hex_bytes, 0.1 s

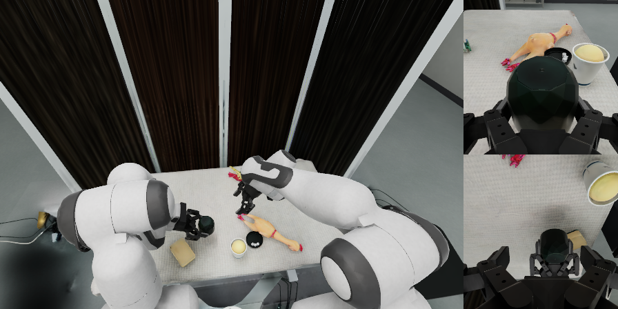R 48 840 537, -53 85 -6, 10 -1 -99, 85. L -90 967 493, 85 52 10, 13 -2 -99, 70. Camera 1071, 2 71 71, 100 -3 0

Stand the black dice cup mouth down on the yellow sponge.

85B81D7AF8047FC7F7000798862784800800800971
